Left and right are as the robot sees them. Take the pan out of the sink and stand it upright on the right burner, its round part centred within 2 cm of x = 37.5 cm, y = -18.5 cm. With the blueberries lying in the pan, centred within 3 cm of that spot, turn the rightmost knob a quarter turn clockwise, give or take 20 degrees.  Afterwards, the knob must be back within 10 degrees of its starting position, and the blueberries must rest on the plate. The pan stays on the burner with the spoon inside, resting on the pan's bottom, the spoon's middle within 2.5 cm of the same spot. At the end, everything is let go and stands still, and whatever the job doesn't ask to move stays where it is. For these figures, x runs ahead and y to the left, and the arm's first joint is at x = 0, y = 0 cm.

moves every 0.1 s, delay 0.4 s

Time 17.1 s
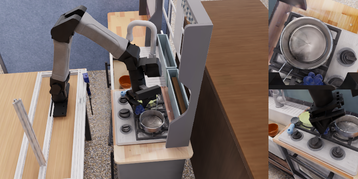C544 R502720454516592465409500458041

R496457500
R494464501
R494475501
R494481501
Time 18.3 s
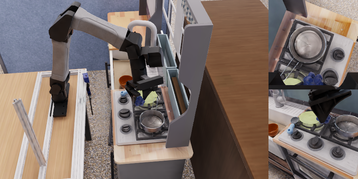C544 R502707453513593465409497458041

R499503500
R499503500
R499503500
R499503499
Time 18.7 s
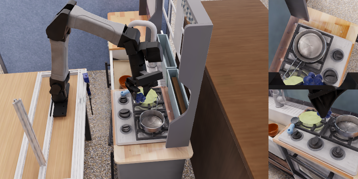C544 R503703453517592465409501458041

R499503499
R499503499
R499503500
R499503500
R499503499
R499503499
R499503499
R499503500
R500502500
R500502500
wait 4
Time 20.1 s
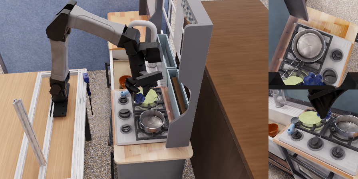C544 R502703453516592464409500458041

R504501497499496499490
R506501493499492499490
R513500483497480497490
R519499474495469495490
R526499466494458492490
R532496464493450490490
R534495468493449489490
R535495473493451489490
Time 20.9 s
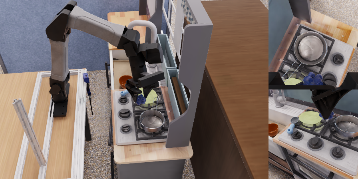C544 R503704450520591464414499450041

R528510485495462492490
R520525494497472495490
R513530501499482497490
R509528503500489497490
